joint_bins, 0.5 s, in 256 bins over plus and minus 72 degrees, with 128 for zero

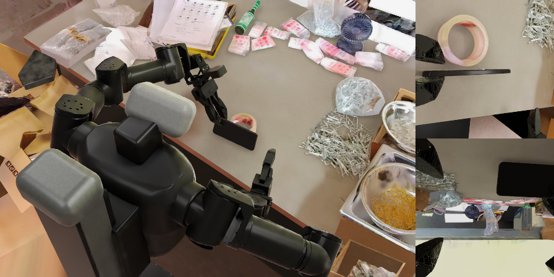R joints -47 -57 100 -131 19 64 -35, 474 -148 138, 96 25 -9, 8 4 100, 91. L joints -68 30 -74 -50 25 12 -73, 560 111 69, -9 -65 -76, -99 0 12, 19. Camera -513 -576 1517, 52 37 -77, 58 -82 0

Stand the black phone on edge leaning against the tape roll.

128 128 128 128 128 128 128 255 128 128 128 130 128 127 128 82
